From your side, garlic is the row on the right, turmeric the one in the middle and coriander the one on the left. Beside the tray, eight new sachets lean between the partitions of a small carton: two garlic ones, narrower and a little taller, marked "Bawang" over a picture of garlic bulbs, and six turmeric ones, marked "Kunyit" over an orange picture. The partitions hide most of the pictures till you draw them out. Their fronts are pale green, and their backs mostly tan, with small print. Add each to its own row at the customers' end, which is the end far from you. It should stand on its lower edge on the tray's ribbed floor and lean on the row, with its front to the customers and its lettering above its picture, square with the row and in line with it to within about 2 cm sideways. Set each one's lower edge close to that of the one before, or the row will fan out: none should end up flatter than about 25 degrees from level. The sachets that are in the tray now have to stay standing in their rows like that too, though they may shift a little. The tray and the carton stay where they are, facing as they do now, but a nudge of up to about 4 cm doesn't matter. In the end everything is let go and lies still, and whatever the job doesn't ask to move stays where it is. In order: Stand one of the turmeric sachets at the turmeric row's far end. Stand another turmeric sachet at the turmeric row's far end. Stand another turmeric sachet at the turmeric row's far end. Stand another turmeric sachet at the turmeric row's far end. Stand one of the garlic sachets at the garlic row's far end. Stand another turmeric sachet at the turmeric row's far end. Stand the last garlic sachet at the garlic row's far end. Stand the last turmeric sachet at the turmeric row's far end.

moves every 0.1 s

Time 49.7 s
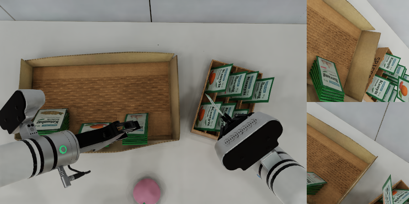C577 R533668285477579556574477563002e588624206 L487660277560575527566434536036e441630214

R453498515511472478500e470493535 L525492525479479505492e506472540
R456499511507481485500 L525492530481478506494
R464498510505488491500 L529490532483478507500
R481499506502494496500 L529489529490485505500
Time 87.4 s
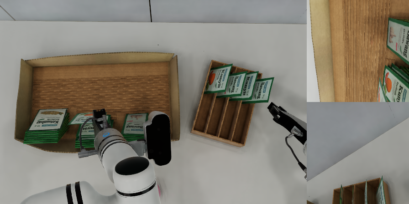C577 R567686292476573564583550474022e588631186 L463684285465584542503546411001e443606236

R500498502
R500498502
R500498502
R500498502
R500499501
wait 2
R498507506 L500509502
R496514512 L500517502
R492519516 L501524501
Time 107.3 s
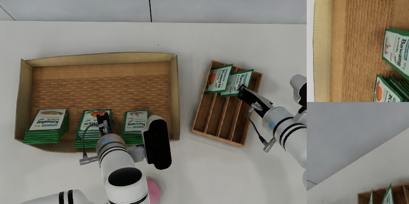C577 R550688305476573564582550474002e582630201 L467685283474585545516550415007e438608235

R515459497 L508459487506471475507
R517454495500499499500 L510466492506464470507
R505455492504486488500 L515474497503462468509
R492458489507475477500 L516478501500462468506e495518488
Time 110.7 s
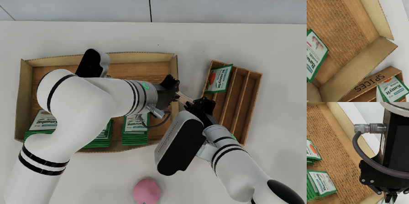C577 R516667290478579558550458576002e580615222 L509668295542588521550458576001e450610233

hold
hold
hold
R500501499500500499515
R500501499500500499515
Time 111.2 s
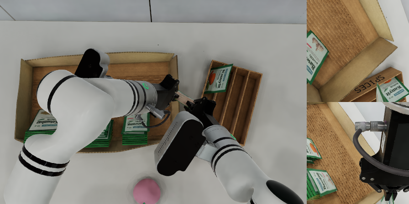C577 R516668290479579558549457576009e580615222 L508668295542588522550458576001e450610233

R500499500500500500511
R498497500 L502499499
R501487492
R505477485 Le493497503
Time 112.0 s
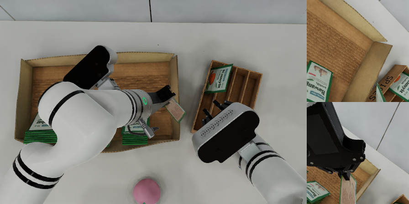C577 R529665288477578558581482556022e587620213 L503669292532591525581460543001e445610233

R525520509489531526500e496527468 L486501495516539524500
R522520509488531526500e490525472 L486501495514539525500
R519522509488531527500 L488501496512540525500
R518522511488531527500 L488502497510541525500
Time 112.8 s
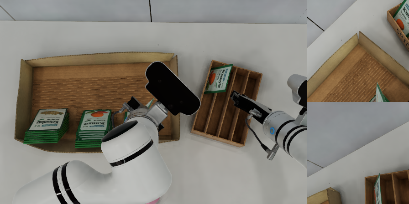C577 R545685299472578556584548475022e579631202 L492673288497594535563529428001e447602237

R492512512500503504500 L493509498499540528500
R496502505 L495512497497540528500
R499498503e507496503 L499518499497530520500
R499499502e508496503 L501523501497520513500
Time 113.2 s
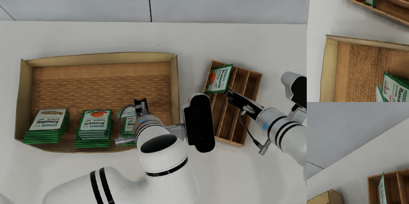C577 R543687301471577556582550474022e578631203 L488679288482591538509540409001e454600238

R503498503 L501515501499509506500
R502498503 L503504499
R501498502 L502499500
R501498502
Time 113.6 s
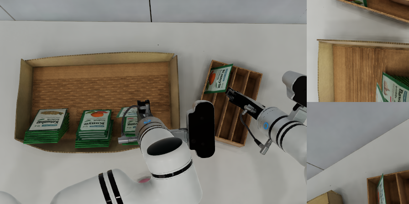C577 R544687301471577556583550474022e579630204 L489682288481590539503540408001e456601237

R501499502
R500499502
R500499502
R500498502
R500498502
R500499502
R501499502
R501499501
R500498501
R497506507 L500509500
R495514513 L500517500
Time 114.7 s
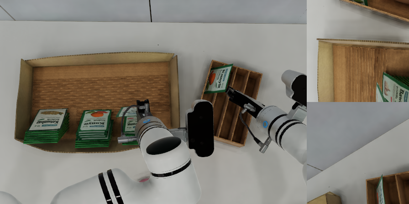C577 R544689303471577557583550474022e578630205 L488683289481590539503540408001e456601236

R491519516 L501524500
R488519518 L503525501
R489516516500500501494 L502521501
R490511514501500501494 L502516501
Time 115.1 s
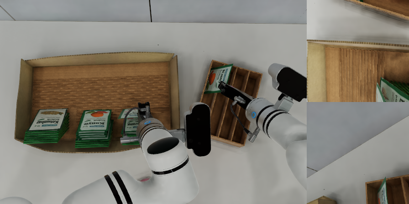C577 R541697309471578556583550474019e574628210 L488692289481590539503540408001e459605234

R493505509501500500489 L501509501500501500514
R496501504501500500490e503496505 L502505500500501500507e504496501
R498499503501500500492e505497503 L502502500e503495502
R504498504501501500495 L502499502
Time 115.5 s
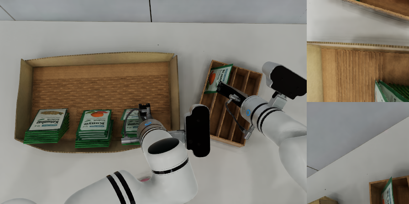C577 R539699310471577556583550474004e574627212 L489694289481590538502539408007e459604234

R502498503501501500495 L501499502
R501498502
R501498502
R500499502
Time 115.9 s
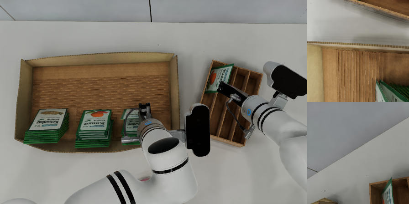C577 R539699310471577557583550474002e574627212 L489694289481590539503540408007e460604234

R500499502500500500504
hold
R501498502
R501499502
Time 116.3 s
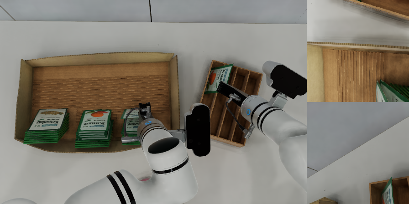C577 R539699310471578556583549474002e574627212 L489694289482590539503540408007e459604234

R501499502
R501498502
R501498502
R504488500 L501488495
R508478498 L502477491
R514467499 L501471491502486490500
R517461498 L501469491504471480500
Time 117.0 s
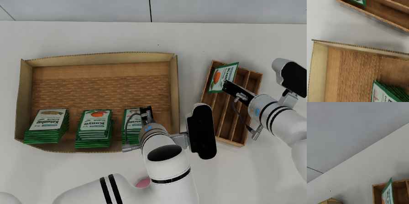C577 R542689308471578556583550474002e578626211 L492685285487592538520540411007e454602237

R519451498503496495500 L499473494503465476509
R520446497504491492500 L499478497501463475509
R505454492509480484500 L499481499499462474510
R489465487513470476500 L500483500498461474505
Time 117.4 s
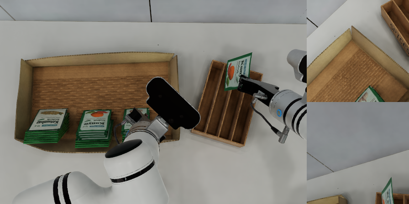C577 R544671304472578556594535498002e587621212 L493675283503594534577520439017e443604237

R475482484513467474500 L501484502495461475507
R474490488514468474500e498497505 L503484502494462476505
R471496487513468475500e494499506 L504485503492462476506
R467498486512467475500 L505486504490462476500
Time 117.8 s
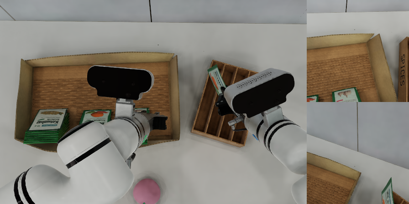C577 R533668298476579556588493547002e587618215 L496668285519593530598483492024e438608235

R464498486512467475500 L506487505487462476500
R464496487513467475500 L508487505486463477500
R466496487510474481500 L509486507484463478500e509505498
R467496487507482487500 L511485508482463478500
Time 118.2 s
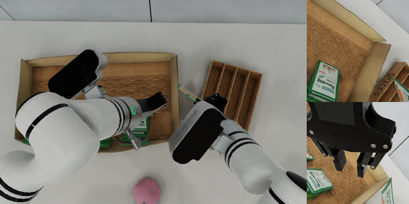C577 R520669292479579557555461574002e583615221 L499662288534591524575458552025e440610234

R478497493504491494500e485503505 L513484512484469482500
R489497498502497499500e492504500 L514483514487477485500
R498498501 L510489509493488492500
R498499500 L502496504499497498500
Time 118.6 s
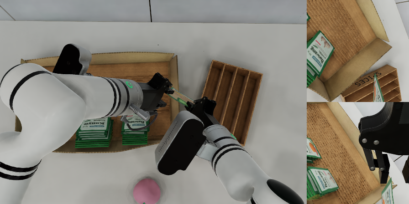C577 R516668290479579558550458576002e580616222 L504657292543588521550458576025e443607235

R497498500
R497498500
R497498501
R497499501
R497499501
R498499501
R498499501
R498499500
R498499500
R498499501
R498499501
R498499500 L505512503
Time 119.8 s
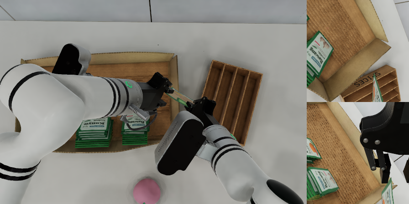C577 R516668290479579558550458576002e580616222 L504657293543588522550457576025e443608235

R498499500 L509524506
R498499501 L512527504499500500494
R498499501 L512523504499500500494
R498499501 L509513502500501500488
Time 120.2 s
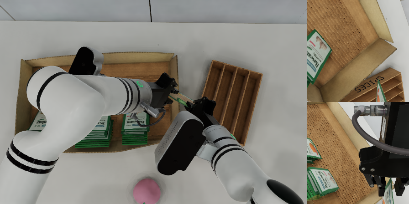C577 R516668290479579558550458576002e580616222 L507667295543588521549458576019e446609234

R498499501 L505505500500501500489
R498499501 L502501500500500500490
L502500499500500500493
L502500499500500500495
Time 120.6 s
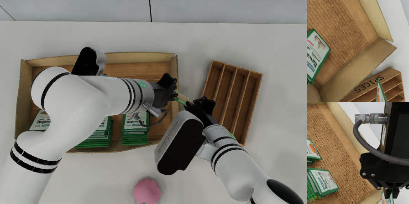C577 R516668291478578558550458576002e580616222 L508667295543588521549458576003e447609234

L501501499500500500495
hold
hold
hold
L502501499499500500504
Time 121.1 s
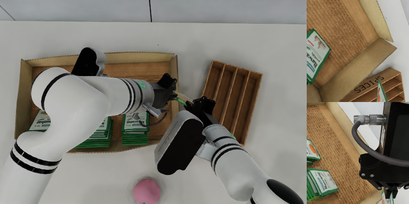C577 R516668291478578558550458576002e580616222 L508668295543588521549458576001e447609234

hold
hold
hold
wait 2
R499499500500500500515
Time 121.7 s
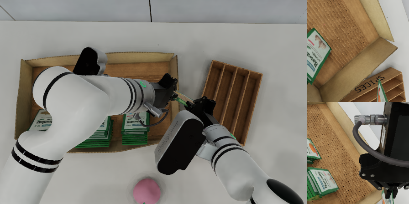C577 R516668291479579558550458576003e580616222 L508668295543588521549458576001e447609234

R499499499500500500515
R500499499500500500511
R503500499
R506491492
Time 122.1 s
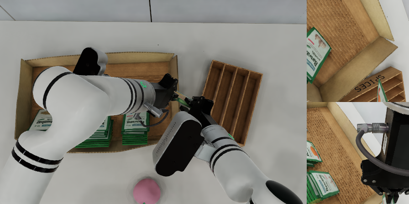C577 R515666290477578558549458576016e581615222 L508668295543588521549458576001e447609234

R510483486
R526484484500501499509 L486499497504505503500e485502499
R540489483499501499509 L473499493507510507500e475506496
R557503488499502498509 L462501493513521516500
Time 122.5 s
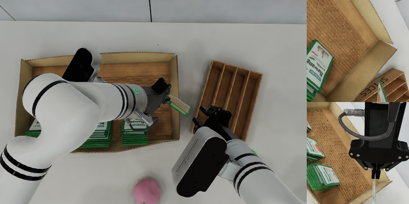C577 R523660283476578558549458576024e589614217 L502667293539589523563456565001e441610234

R565514493499501498505 L461501492518532523500
R566519495499502498500e541502452 L465500493518536525500
R561518496499503499500e532501453 L466500495516536527500
R546516494498503500500 L469499496514536528500
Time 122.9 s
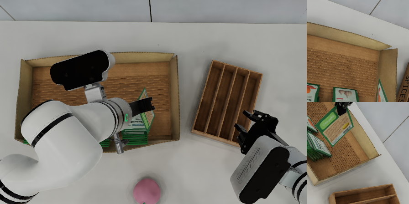C577 R545665281477578559549457576028e603613201 L489667290520593531597476509001e434609234

R539513495498502499500 L471499496512536528500
R522508497 L472499496510537529500e495492504
R512505498 L472499496508537530500e498492504
R504502499 L473501496505536531500
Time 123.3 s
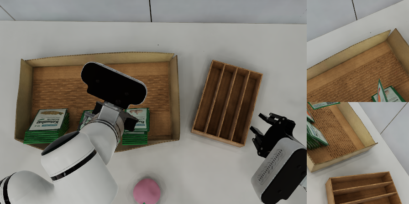C577 R552667280477578558549458576028e607612195 L478668288499592539586520454001e432605235

R504502499 L473502497503536532500
R504502499 L473505498500536533500
R504502499 L472509498498535533500
R504502499 L475520500495533532500
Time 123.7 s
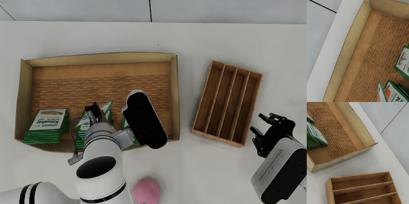C577 R552667280477578558549458576028e607612195 L466672286478587545532550419001e434601238

R504502499 L479529501493532533500e518507500
R504502499 L492532503496518518500e515516495
R502501499 L501533503499505503500
L500520502
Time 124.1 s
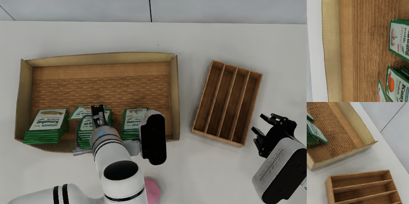C577 R553668280478579558549458576028e607612195 L463684288469583547502550414001e438605236

L500507499
hold
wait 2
L499509501
L499517501
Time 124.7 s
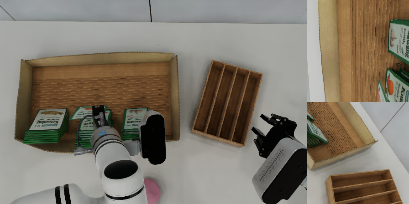C577 R553668280478579558549458576028e607612195 L462687288469583547502550414001e439606236

L500523501
L501525502
L501521502
L501516502
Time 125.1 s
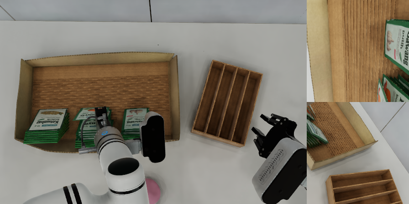C577 R553668280478579558549458576028e607612195 L462695290469583547502550414001e441610234

L501509502500500500514
L501504500500500500507
hold
hold
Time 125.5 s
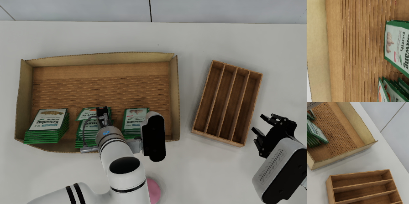C577 R553668280478579558549458576028e607611195 L462697290469583547502550414007e442611233

hold
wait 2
L502490495
L504480491
L501466486
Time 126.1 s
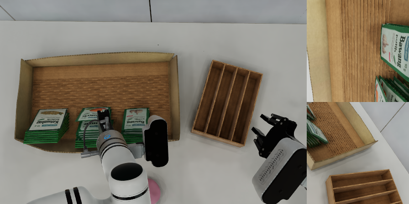C577 R553668280478579558549458576028e607611195 L464692286470583547502550413007e440609234

L499458483
L482463482500499501517
L466472482500499501517
L461484485500499501516
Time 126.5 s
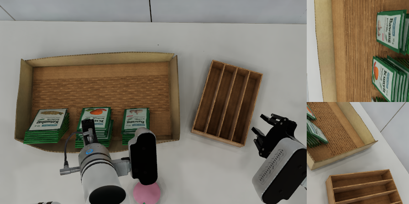C577 R553668280478579558549458576028e607611195 L457679279470583547502550413023e431605235

L466492490500499501507e469501490
L480497495e483503493
L491499499
hold
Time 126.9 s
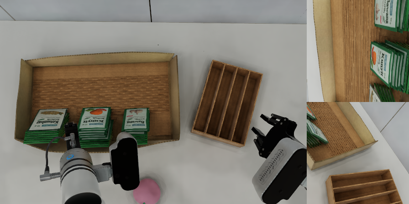C577 R553668280478579558549458576028e607611195 L451678277469583547502550413027e424605234

hold
hold
hold
hold
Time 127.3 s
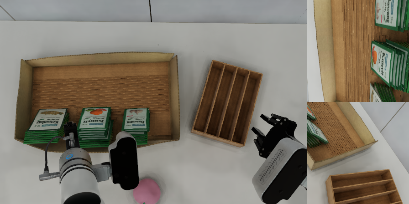C577 R553668280478579558549458576028e607611195 L450677277469583547502550413027e424605234

hold
hold
hold
hold
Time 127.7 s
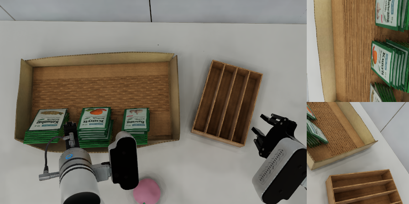C577 R553668280478579558549458576028e607611195 L450677277469583547502550413027e424605234

hold
hold
hold
hold
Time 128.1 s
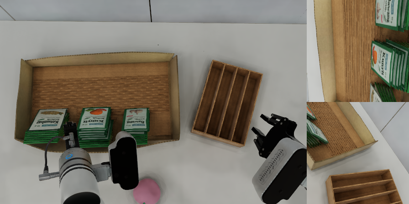C577 R553668280478579558549458576028e607611195 L450677277469583547502550413027e424605234

done
